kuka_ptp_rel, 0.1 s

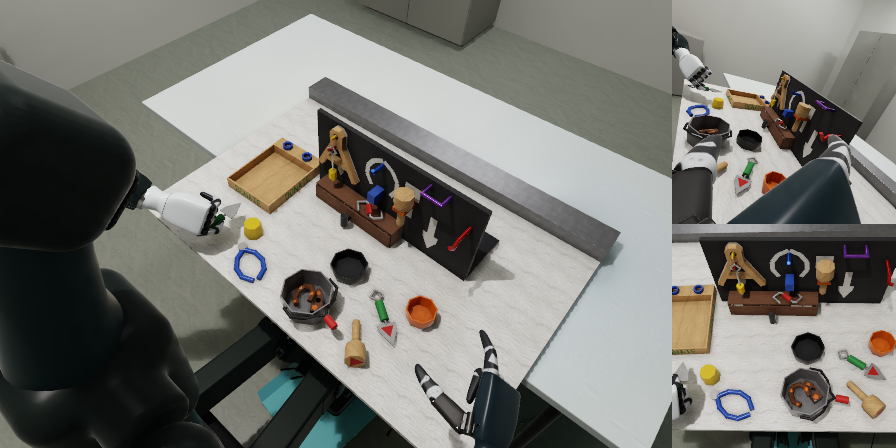R joints 1 -52 -23 -13 23 -3 27, 382 -349 257, 48 88 -6, 83 -43 36, 95, tips -2 28 199, 4 137 199, -12 80 139, -35 88 135, -57 99 133. L joints -25 75 -50 -16 114 -10 30, 375 280 67, 71 3 -71, 4 -100 0, 17, tips -15 88 186, -7 159 172, 5 111 123, 28 117 119, 51 127 115. Camera 28 -422 942, 47 43 -77, 67 -74 0

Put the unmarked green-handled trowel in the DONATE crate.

R: GRIP(95.0)
L: PTP_REL {A1 -1.24, A2 -0.74, A3 0.04, A4 0.58, A5 -2.21, A6 -1.21, A7 -1.93}
L: GRIP(0.0)
